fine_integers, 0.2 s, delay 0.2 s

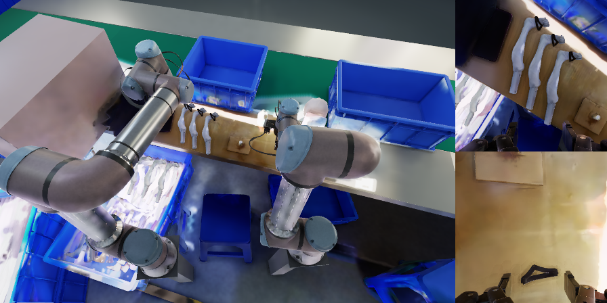R 496 -275 43, 9 -3 -100, 94 -33 10, 65. L 552 191 284, 4 -16 -99, 20 -96 17, 56. Camera -180 22 1066, 53 -3 -85, -7 -100 -1
49575,-27545,4330,24970,17755,891,6496,55174,19096,28409,29561,3101,345,5597

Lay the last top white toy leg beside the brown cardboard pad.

49886,-27494,3774,23445,19911,-935,6540,55170,19095,28401,29568,3088,347,5615
